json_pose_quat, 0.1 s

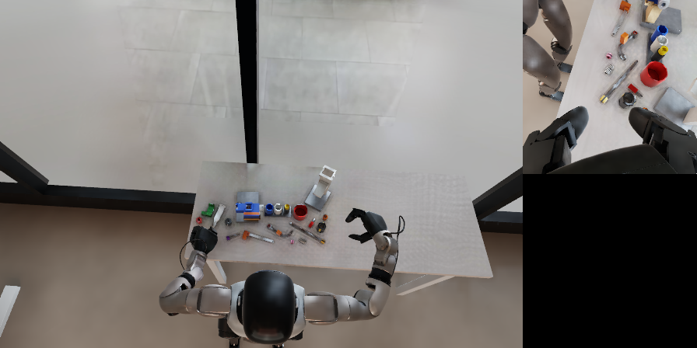R 289 -282 190, 0 64 -77, 97 19 16, 42, tips -13 58 129, -14 108 127, -47 42 59. L 271 271 31, 41 49 -77, 79 -61 4, 18, tips 5 72 123, 7 96 129, 45 42 56. Camera -99 14 1254, 48 3 -88, 6 -100 1
{"right": {"position": [0.289, -0.282, 0.190], "rotation": [0.208, -0.577, -0.743, -0.268], "gripper": 0.042, "thumb": [-0.013, 0.058, 0.129], "index": [-0.014, 0.108, 0.127], "middle": [-0.047, 0.042, 0.059]}, "left": {"position": [0.271, 0.271, 0.031], "rotation": [0.135, -0.840, -0.422, -0.312], "gripper": 0.018, "thumb": [0.005, 0.072, 0.123], "index": [0.007, 0.096, 0.129], "middle": [0.045, 0.042, 0.056]}}

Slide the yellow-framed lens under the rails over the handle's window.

{"right": {"rotation": [0.208, -0.576, -0.744, -0.267], "gripper": 0.039, "thumb": [-0.013, 0.057, 0.129], "index": [-0.015, 0.108, 0.127]}, "left": {"position": [0.266, 0.262, 0.037], "rotation": [0.167, -0.812, -0.390, -0.401], "gripper": 0.000}}
